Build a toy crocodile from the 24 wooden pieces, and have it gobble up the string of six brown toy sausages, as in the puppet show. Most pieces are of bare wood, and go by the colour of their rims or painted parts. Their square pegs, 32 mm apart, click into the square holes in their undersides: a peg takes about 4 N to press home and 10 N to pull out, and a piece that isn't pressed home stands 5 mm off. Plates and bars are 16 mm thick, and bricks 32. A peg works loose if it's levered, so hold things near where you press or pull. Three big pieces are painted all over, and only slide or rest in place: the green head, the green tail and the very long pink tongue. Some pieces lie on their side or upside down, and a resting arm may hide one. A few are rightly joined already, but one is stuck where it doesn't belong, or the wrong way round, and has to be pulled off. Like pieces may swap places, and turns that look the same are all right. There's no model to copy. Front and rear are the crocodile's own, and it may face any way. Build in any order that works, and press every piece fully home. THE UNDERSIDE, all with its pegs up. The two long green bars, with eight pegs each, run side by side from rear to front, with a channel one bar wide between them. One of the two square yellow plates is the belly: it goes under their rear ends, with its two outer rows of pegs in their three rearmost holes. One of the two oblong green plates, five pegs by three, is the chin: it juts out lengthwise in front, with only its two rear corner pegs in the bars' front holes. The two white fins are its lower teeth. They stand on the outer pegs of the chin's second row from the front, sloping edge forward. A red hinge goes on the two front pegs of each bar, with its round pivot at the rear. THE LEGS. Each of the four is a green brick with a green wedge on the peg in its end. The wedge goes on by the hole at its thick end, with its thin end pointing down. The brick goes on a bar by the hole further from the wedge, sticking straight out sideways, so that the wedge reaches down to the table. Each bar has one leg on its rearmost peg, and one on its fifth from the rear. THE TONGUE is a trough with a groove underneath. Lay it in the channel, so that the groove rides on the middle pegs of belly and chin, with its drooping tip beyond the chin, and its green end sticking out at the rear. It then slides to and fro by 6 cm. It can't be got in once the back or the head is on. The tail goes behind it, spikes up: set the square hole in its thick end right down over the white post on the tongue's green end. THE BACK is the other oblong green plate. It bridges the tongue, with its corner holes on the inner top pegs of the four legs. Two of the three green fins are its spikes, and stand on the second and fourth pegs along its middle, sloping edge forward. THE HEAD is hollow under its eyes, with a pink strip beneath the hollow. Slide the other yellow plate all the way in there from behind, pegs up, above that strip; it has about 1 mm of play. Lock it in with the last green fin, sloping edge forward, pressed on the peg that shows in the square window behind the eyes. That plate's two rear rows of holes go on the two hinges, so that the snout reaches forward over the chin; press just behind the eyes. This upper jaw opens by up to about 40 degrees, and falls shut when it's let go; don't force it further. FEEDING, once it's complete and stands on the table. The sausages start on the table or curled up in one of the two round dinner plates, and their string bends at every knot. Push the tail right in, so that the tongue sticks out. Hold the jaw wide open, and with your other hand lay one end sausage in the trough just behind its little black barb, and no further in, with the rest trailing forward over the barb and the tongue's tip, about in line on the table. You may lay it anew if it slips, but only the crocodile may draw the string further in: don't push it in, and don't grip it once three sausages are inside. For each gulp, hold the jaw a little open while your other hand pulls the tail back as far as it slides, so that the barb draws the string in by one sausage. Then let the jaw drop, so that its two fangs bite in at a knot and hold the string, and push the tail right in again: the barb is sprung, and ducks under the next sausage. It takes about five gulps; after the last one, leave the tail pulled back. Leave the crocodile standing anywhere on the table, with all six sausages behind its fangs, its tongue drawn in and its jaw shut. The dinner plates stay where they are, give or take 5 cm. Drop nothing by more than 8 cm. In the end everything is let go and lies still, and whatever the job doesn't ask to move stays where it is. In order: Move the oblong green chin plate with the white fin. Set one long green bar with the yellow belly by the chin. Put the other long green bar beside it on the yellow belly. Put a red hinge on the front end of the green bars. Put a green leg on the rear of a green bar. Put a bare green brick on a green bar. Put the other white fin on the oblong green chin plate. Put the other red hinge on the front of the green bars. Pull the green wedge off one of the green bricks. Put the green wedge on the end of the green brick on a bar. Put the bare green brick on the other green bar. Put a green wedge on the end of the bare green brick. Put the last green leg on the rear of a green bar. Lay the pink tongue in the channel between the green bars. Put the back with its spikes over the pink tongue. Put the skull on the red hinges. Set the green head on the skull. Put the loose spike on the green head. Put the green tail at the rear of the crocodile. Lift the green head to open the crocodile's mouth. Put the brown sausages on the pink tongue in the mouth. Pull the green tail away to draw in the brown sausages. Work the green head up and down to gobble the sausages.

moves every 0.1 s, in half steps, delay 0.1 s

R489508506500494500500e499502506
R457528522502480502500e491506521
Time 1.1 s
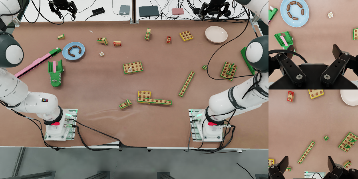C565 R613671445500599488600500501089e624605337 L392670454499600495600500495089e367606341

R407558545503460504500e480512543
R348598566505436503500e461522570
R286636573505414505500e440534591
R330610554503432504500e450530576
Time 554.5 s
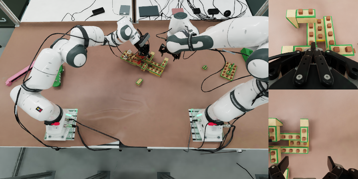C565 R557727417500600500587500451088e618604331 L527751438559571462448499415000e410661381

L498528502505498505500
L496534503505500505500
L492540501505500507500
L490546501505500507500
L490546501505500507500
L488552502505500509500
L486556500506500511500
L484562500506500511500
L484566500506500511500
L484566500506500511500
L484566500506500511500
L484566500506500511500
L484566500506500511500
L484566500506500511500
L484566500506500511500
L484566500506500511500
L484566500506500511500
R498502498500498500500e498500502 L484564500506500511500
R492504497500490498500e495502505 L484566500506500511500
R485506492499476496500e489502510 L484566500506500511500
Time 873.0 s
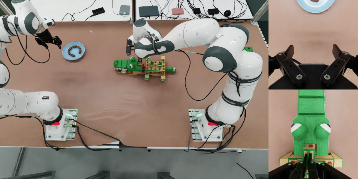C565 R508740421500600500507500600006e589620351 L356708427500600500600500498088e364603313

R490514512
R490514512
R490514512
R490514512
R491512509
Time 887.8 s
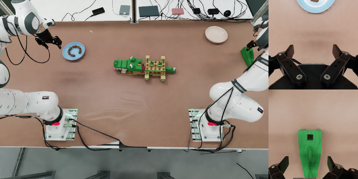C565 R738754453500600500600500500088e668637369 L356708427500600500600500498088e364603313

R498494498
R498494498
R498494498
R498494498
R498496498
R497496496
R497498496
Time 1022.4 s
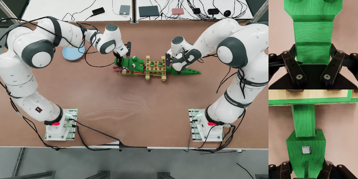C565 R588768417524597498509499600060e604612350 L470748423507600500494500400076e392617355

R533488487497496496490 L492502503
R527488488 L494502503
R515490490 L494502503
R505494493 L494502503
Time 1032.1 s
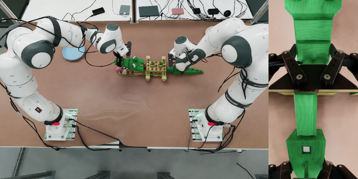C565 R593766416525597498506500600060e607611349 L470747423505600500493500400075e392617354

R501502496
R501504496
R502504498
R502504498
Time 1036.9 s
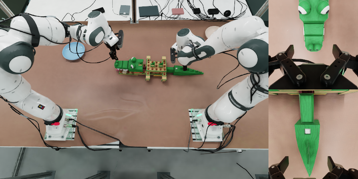C565 R594747416527596498509500600088e618606338 L466724424525597499493501400088e380608343

R478448501498494502500 L495492495
R476456501498494502500 L497498496
R476460503498494502500 L497502496
R475464506498494502500 L498504498
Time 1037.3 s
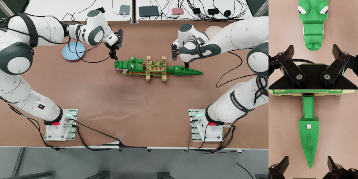C565 R595741416527596498509500600088e622604333 L466723423525597499493501400088e380608342

R474468504498494502500 L498504500
R472472504498494502500
R472474504498494502500
R472476504498494502500
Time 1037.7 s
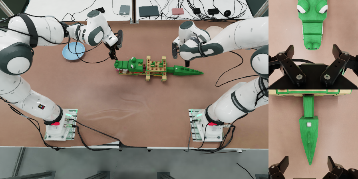C565 R595737416527596498509500600088e624604331 L466723423524597499494500400088e379608341

R472476504499494504500
R474482504499494504500
R474486502499494504500
R474490502499494504500
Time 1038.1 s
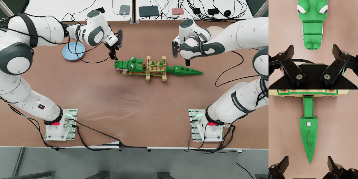C565 R594734416527596498509500600088e625604330 L466723423524597499494500400088e379608341

R474494502498494502500
R474496502498494502500
R474496502498494502500
R476496501
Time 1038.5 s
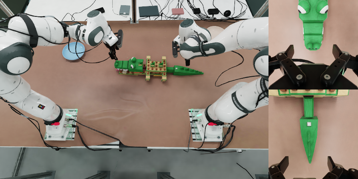C565 R593734416527596499507499600088e625604329 L466723423525597499494501400088e379608341

R482498501
R490500499
R494502499
R498504498
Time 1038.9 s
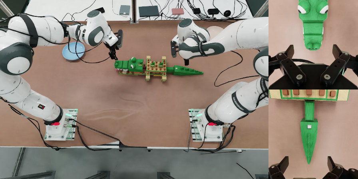C565 R591733416527596499505499600088e625604329 L466723423525597499494501400088e379608341

R498506498
R498504500
R500504502
R500504502
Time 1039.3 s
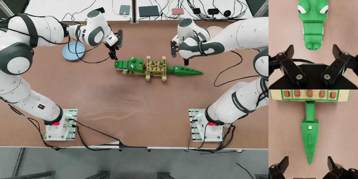C565 R591733416526597498506500600088e625604329 L466723423525597499494501400088e379608341

R503504504
R503504504
R503504504
R503504504
R501502504
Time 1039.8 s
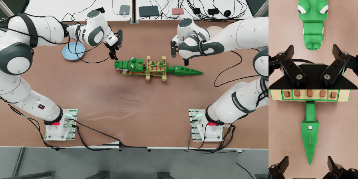C565 R591733416526596498506500600088e624604330 L466723423525597499494501400088e379608341

hold
hold
hold
hold
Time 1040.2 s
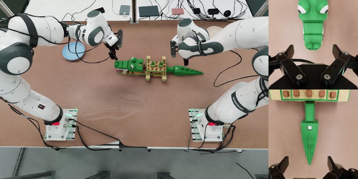C565 R591734416526596498506500600088e624604330 L466723423524597499494501400088e379608341

hold
hold
hold
hold
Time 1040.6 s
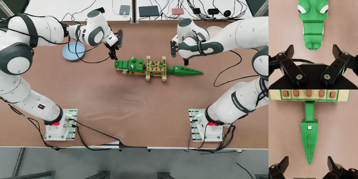C565 R591734416526596498506500600088e624604330 L466723423524597499494501400088e379608341

hold
hold
hold
hold
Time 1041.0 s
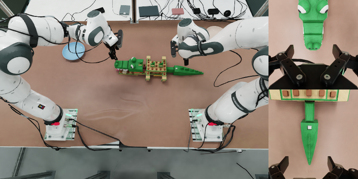C565 R591734416526596498506500600088e624604330 L466723423524597499494501400088e379608341

hold
hold
hold
hold
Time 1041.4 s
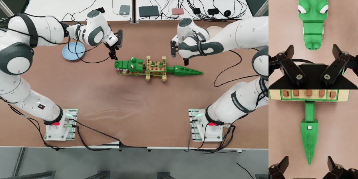C565 R591734416526596498506500600088e624604330 L466723423524597499494501400088e379608341

done
